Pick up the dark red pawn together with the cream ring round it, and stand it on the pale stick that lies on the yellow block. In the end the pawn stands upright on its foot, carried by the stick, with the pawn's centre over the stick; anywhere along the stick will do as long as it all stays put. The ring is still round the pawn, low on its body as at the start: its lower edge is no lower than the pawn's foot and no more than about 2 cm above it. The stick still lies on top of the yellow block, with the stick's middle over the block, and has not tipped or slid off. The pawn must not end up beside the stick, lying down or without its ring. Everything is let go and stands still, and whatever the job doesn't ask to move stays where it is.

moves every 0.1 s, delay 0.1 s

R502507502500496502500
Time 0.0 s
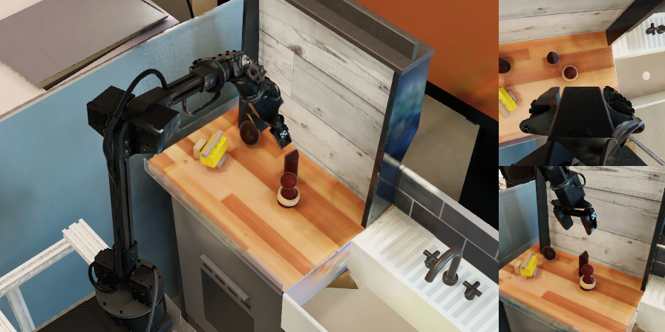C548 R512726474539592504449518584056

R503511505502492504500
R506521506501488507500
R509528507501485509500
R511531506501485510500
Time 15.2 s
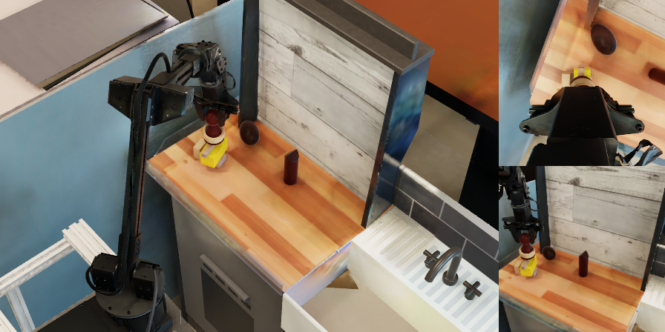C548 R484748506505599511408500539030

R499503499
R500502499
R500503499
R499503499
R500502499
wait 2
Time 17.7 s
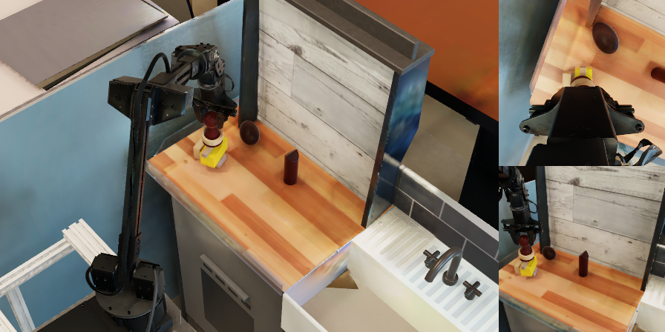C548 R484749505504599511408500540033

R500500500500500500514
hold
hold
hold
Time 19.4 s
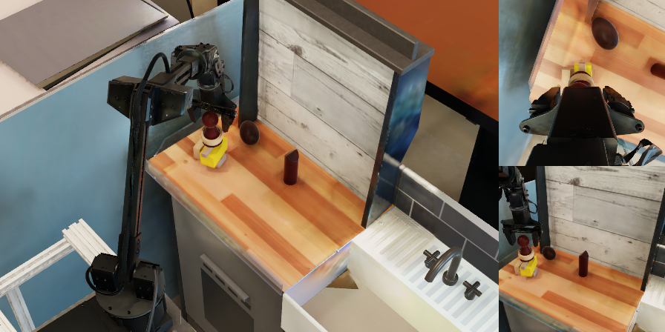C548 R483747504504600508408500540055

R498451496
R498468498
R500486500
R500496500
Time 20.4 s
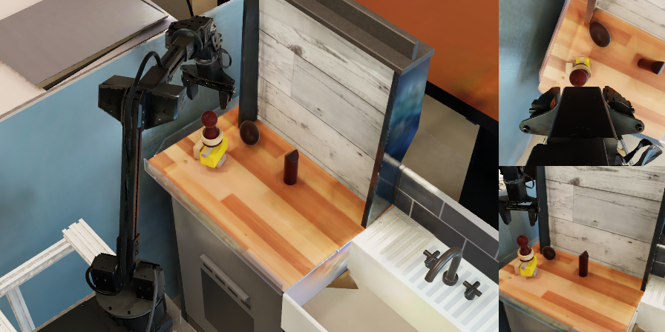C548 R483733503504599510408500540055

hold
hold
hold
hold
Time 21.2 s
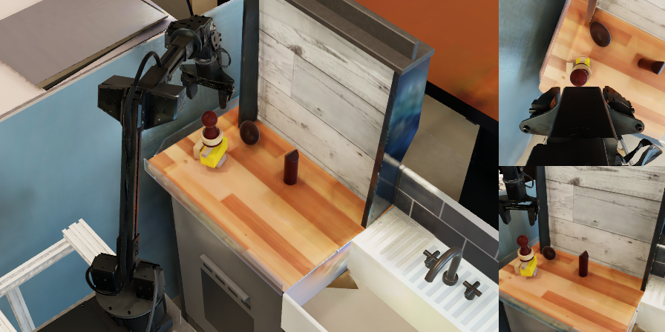C548 R483733503504599510408500540055

hold
hold
hold
hold
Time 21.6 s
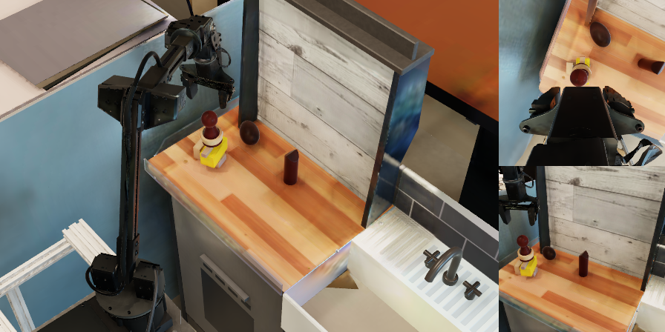C548 R483733503504599510408500540055

done
